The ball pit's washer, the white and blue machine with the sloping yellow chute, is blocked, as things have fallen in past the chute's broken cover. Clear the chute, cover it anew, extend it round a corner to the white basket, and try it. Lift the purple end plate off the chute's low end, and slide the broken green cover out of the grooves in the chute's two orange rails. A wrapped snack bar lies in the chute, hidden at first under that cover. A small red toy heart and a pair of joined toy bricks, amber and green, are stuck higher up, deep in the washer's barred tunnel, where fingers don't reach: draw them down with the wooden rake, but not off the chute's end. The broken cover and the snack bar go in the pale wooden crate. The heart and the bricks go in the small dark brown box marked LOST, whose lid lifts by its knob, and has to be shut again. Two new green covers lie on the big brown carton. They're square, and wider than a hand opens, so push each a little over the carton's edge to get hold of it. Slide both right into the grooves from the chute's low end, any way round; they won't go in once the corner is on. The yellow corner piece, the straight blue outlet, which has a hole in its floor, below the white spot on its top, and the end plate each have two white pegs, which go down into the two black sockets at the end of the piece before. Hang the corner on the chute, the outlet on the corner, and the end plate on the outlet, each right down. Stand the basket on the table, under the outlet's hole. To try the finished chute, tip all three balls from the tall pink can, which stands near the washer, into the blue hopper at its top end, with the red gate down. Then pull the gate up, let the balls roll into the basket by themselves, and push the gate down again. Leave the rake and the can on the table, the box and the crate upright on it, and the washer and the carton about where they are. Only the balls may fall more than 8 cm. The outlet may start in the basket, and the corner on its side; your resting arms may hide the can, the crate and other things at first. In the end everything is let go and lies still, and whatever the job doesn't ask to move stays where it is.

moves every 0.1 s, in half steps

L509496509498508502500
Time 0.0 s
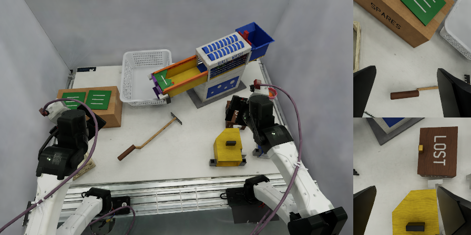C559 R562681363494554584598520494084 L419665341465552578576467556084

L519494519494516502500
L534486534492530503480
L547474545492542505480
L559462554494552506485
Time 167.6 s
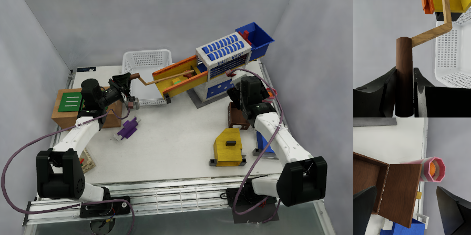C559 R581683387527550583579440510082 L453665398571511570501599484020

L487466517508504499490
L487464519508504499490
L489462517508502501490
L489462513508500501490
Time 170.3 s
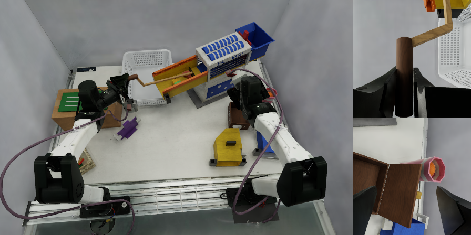C559 R581683387527550583579440510082 L451664396570510570498599487020

L503422486530498498490
L505424488528500498490
L504436492526500498490
L504452496520500499490
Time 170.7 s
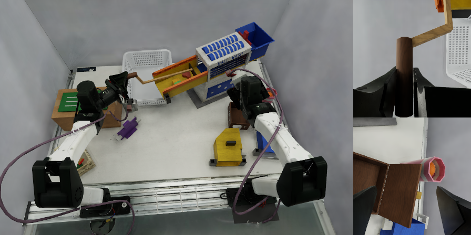C559 R581683387527550583579440510082 L451659394569507572498600492020

L502458498518500499490
L502458498518502499490
L502458498518502499490
L502458498518502499490
L504458498518502499490
L504458498518502499490
L504458498518502499490
L502458498518502499490
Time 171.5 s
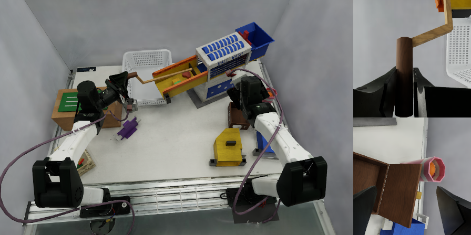C559 R581683387527550583579440510082 L451659394569507572498600492020

L502458498518502499490
L502460498516502499490
L502462498516502499490
L502462498516502499490
L504462498516502499490
L504464498514502499490
L502464498514502499490
L502464498514502499490
L502464498514502499490
L502464498514502499490
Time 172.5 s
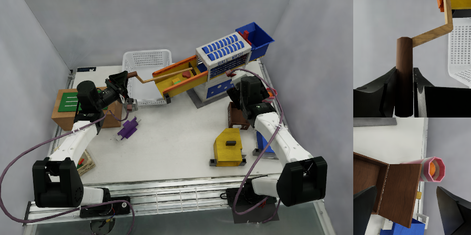C559 R581683387527550583579440510082 L451658394569506572498600493020

L502464498514502499490
L502466498514502499490
L502470498512502499490
L502478498508500499490
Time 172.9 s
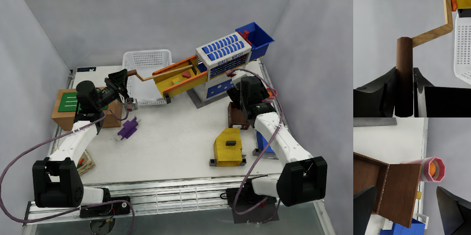C559 R581683387527550583579440510082 L451656395569503572498600498020

L502484498
L502488498
L502490498
L502490498
L502492498
L502492498
L502492498
L502492498
L502492498
L502492498
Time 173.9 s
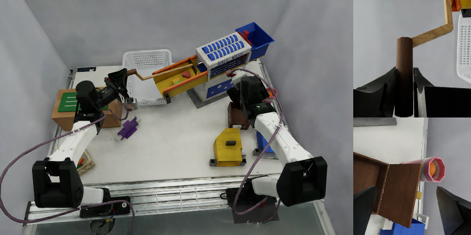C559 R581683387527550583579440510082 L452655394569502572498600499020

L502494498
L502494500
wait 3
L497484492500498498490
L491472481502496496490
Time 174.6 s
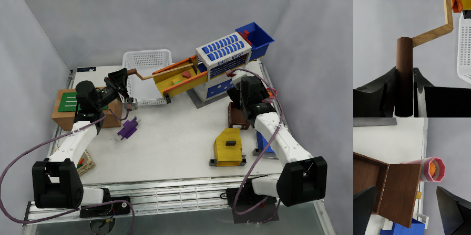C559 R581683387527550583579440510082 L452654394569501572499600500020

L486452471503494492490
L482442465503492490490
L474442464495490486490
L468444466489490483490
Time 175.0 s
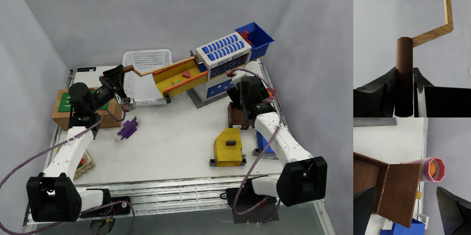C559 R581683387527550583579440510082 L451642387569493572504600506020

L476454460473490478490
L485464455459490475490
L497486448447490475490
L510510444440490474490
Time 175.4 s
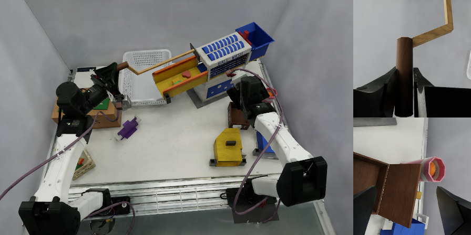C559 R581683387527550583579440510082 L451631378567493574514599497020

L520538443432490474490
L522560443428490473490
L516570441427488475490
L512574437427484477490
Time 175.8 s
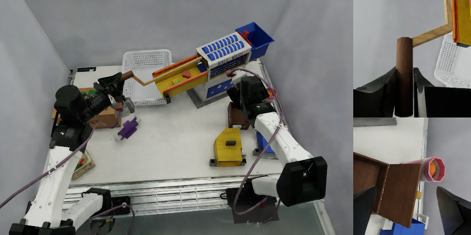C559 R581683387527550583579440510082 L456633367566505575526592472020

L510574431429484479490
L511576429431482482490
L501564452447484489490
L497570454448482491490
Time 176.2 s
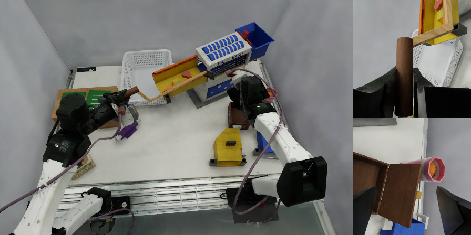C559 R581683387527550583579440510082 L460639355565518574534580450020

L497572452446480491490
L496562462456482493490
L501566454456482491490
L499570454454478491490
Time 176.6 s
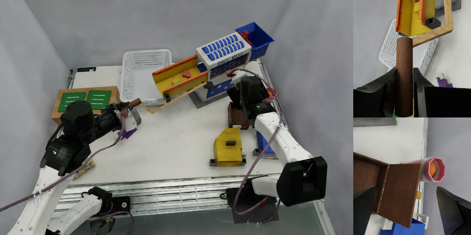C559 R581683387527550583579440510082 L461646347562528573541568439020

L496564466460478493490
L504582466456476495490
L504598470454472495490
L501594480458474497490
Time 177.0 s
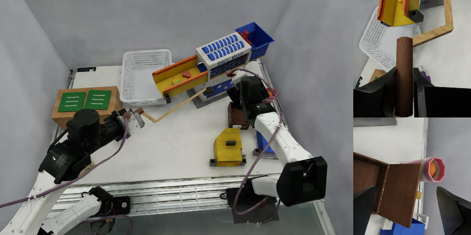C559 R581683387527550583579440510082 L464652340560536571548555432020

L509604481458472497490
L511602487460466495490
L515596491466466496490
L527596492468466496490
